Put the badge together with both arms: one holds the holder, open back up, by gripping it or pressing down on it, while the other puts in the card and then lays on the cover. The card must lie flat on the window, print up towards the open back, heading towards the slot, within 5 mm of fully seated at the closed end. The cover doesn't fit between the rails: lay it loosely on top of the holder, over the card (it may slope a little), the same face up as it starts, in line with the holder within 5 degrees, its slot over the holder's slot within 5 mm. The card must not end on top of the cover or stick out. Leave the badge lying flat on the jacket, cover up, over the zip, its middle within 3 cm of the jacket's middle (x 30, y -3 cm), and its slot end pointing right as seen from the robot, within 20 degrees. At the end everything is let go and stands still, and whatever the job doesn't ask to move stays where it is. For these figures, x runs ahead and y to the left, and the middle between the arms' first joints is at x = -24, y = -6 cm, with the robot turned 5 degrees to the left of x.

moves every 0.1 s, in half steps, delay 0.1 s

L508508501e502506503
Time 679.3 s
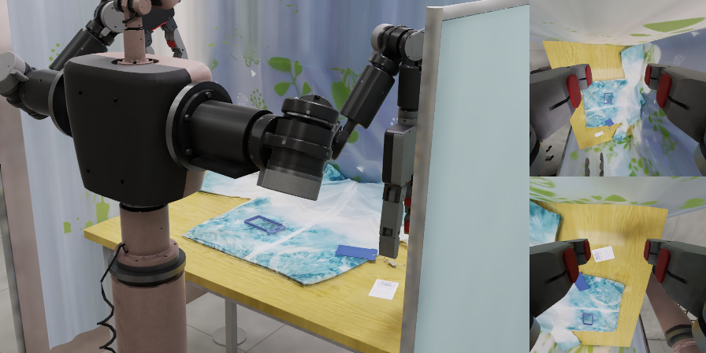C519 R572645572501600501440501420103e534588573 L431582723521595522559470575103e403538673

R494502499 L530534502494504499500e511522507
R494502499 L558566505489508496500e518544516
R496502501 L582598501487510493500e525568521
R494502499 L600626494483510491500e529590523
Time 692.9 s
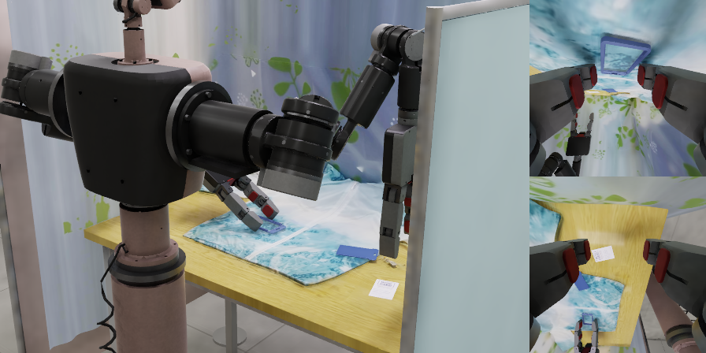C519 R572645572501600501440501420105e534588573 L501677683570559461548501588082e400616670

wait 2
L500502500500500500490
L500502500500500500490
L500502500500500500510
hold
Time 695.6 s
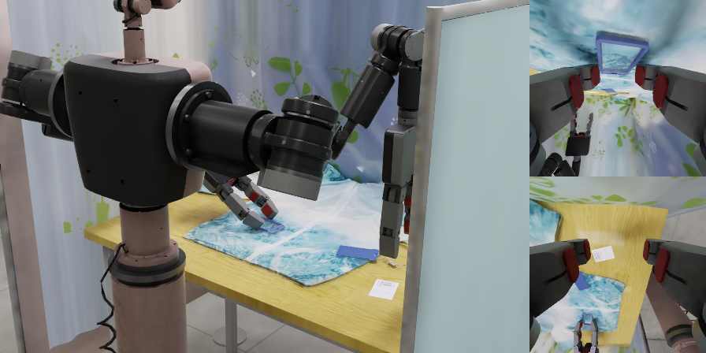C519 R572645572501600501440501420105e534588573 L501678683571559461548500588064e400616670

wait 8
L500502500
hold
hold
hold
hold
hold
L500496500
L500492500
L500492500
L500492500
L500490500
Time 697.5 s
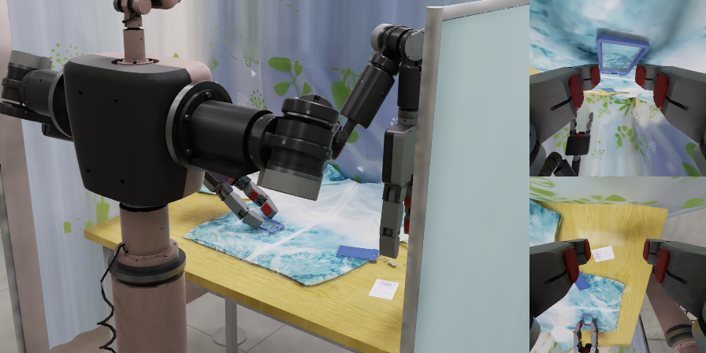C519 R572645572501600501440501420105e534588573 L501677684571559461548501588064e400616670

L500490500
L500494500
hold
hold
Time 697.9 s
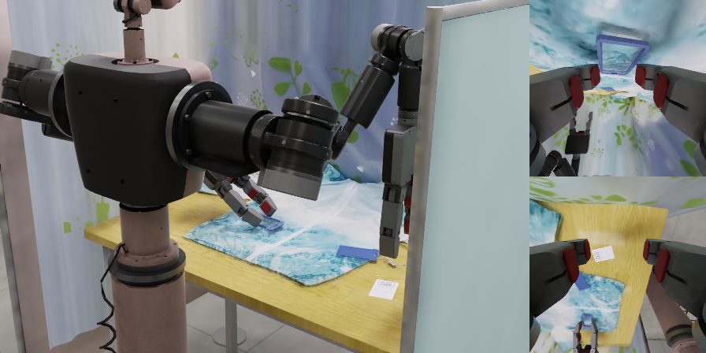C519 R572645572501600501440501420105e534588573 L500676684571559462547501588064e400616670

hold
L511500494
L521500488500502500500
L526498484502504499500
L524496486
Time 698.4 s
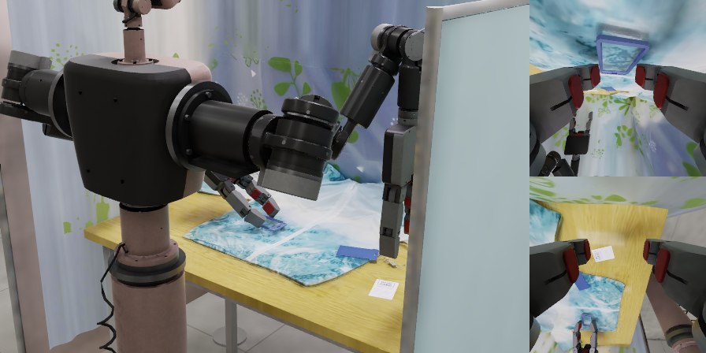C519 R572645572501600501440501420105e534588573 L503676682571559461548501588064e401615670

L520498487502502499500
L522498485502504499500
L524498486
L526498487500502497500
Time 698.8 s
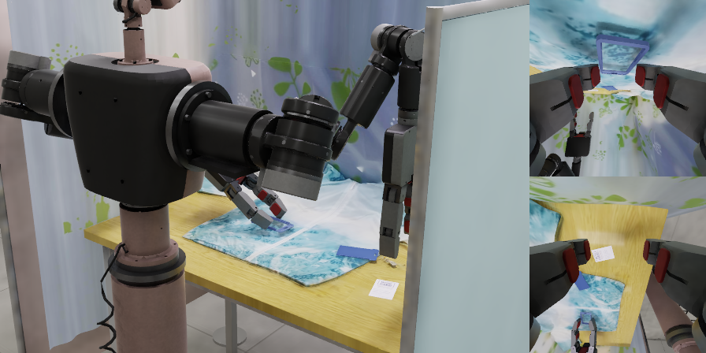C519 R572645572501600501440501420105e534588573 L509675679570559460550500587064e403613669

L524498486500504497500
L520498487
L521498488502502499500
L520500487
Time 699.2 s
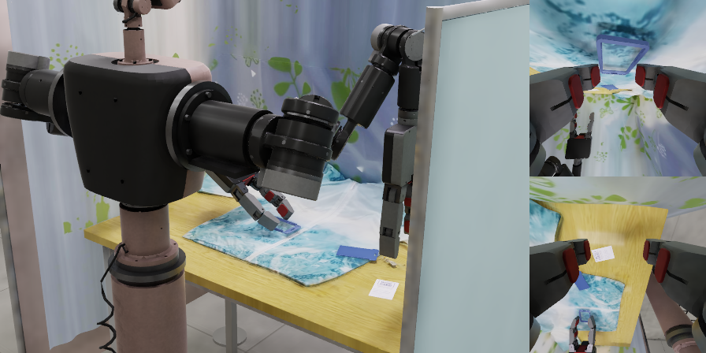C519 R572645572501600501440501420105e534588573 L512675677570559459551498586064e405610670

L518498488502502499500
L517498489
L515500490
L514500492502502499500
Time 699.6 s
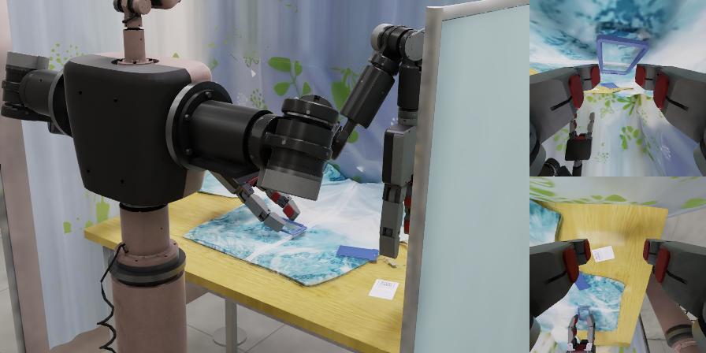C519 R572645572501600501440501420105e534588573 L516675675570558459552498585064e407608670

L512498493e502482512
L508498497e500486510
L503506498
L509504495500502500500
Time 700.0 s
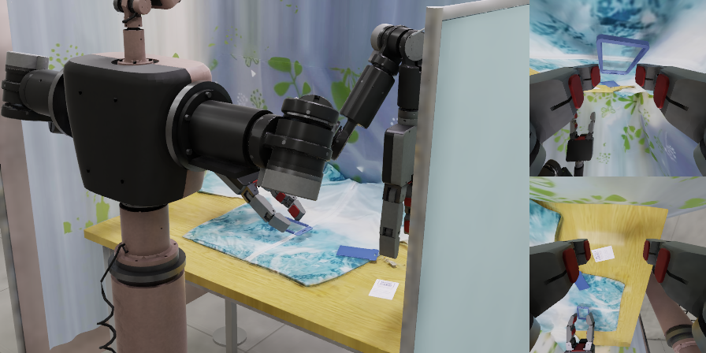C519 R572645572501600501440501420105e534588573 L519674672570558458553496585064e407606671

L509502495e507482509
L508500497
L509500495
L506502495502502499500
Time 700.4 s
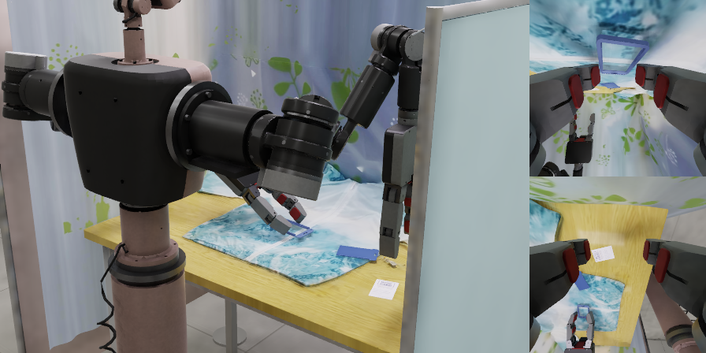C519 R572645572501600501440501420105e534588573 L521676672570558458554497584064e408604672

L506500498
L505502496
L503502498
L504502499
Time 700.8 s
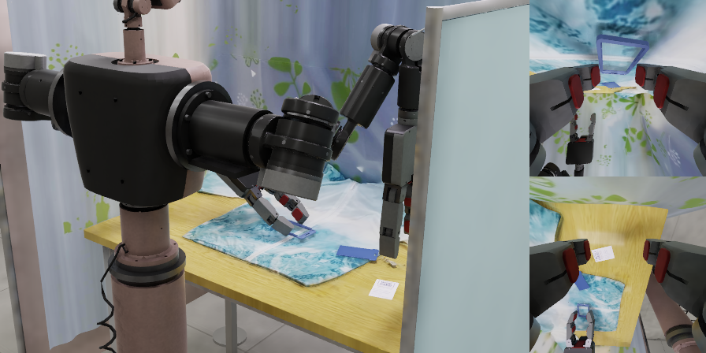C519 R572645572501600501440501420105e534588573 L522676671570558457554496584064e409602673

L504500499e500482513
L503500498
L502504499
L503502498
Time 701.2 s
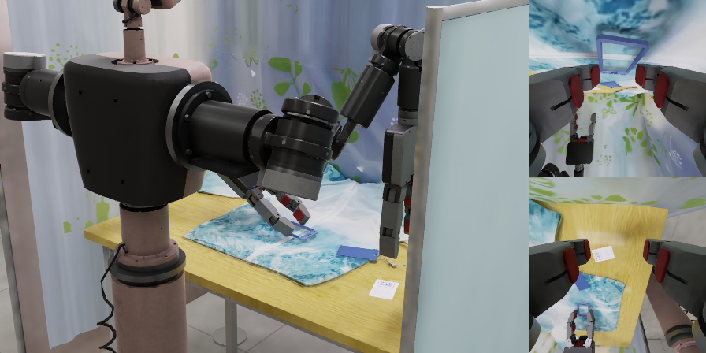C519 R572645572501600501440501420105e534588573 L523676670570558457555496584064e409600674

L504500499
L506500498499502498500e500484513
L505500496e500486513
L504500499
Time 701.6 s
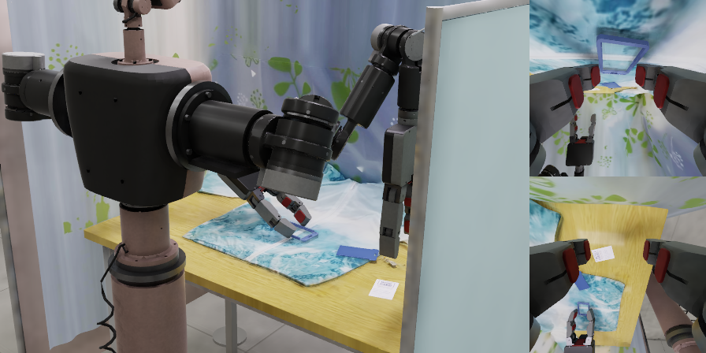C519 R572645572501600501440501420105e534588573 L523677669570557457555496584064e409598675

L504500499
hold
hold
hold
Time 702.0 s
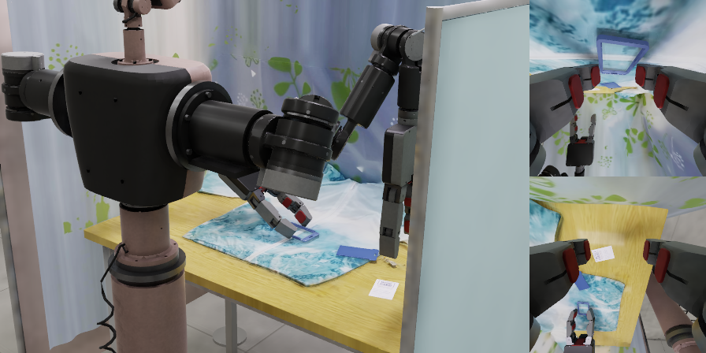C519 R572645572501600501440501420106e534588573 L524677670570557457555495583064e409597676

hold
hold
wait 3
L500502500
hold
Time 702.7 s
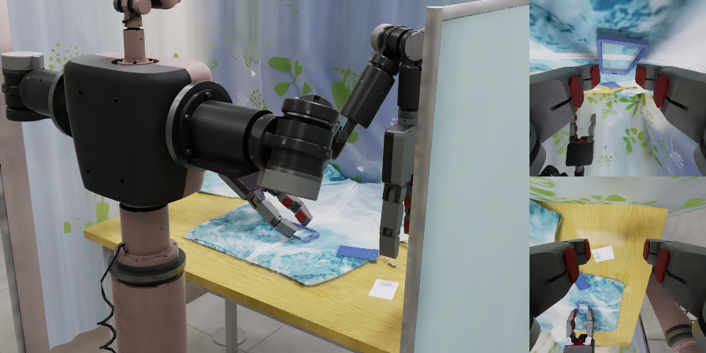C519 R572645572501600501440501420106e534588573 L524677670570557457555495583064e409597676

L500502500
L501504502
hold
L500502500
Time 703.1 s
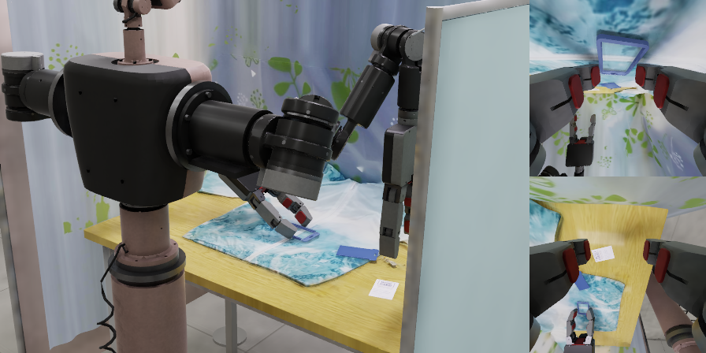C519 R572645572501600501440501420106e534588573 L524677670570557457555495584064e409598676

L500504500
hold
L500500500
hold
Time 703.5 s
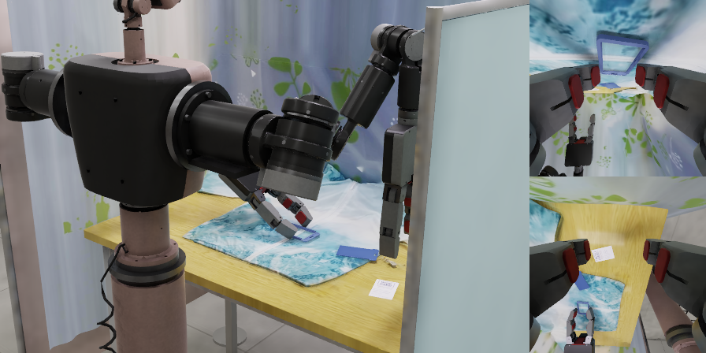C519 R572645572501600501440501420106e534588573 L524678670570557457554496584064e409598676

hold
hold
hold
L502498499
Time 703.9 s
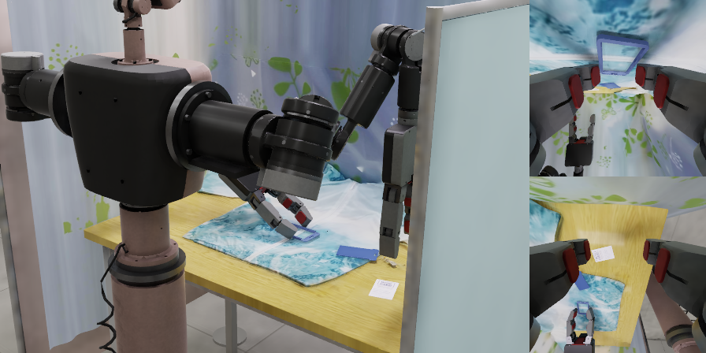C519 R572645572501600501440501420106e534588573 L524678670570557457554496584064e409598676

L502496499
hold
hold
hold
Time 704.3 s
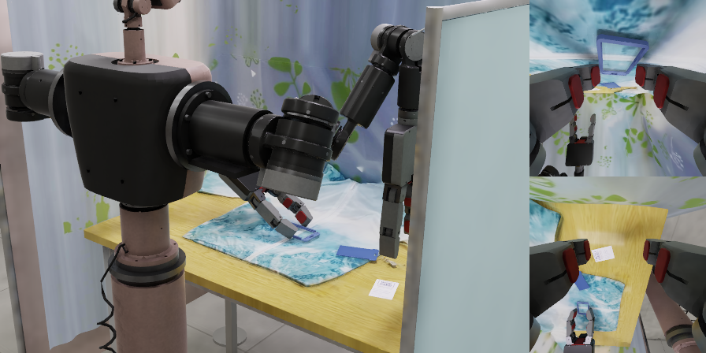C519 R572645572501600501440501420106e534588573 L524677670570557457555496584064e409598676

hold
L500500500500500500518
L500500500500500500518
L500500500500500500507
